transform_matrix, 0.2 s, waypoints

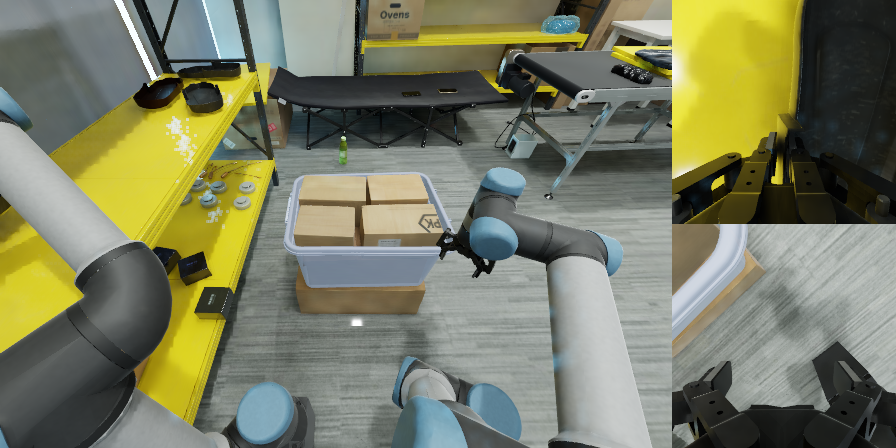R 331 -244 607, -1 2 -100, -65 -76 -1, 85. L 228 850 845, 2 23 -97, 3 97 23, 8. Camera -120 77 1240, 69 3 -72, 2 -100 -2
right matrix: 0.760 -0.649 -0.008 0.331 -0.649 -0.760 0.020 -0.244 -0.019 -0.010 -1.000 0.607; gripper: 0.085
left matrix: -0.999 0.033 0.016 0.228 0.036 0.973 0.228 0.850 -0.008 0.229 -0.974 0.845; gripper: 0.008

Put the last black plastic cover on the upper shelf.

left matrix: -1.000 -0.001 0.007 0.224 0.000 0.974 0.226 0.865 -0.007 0.226 -0.974 0.809; gripper: 0.004
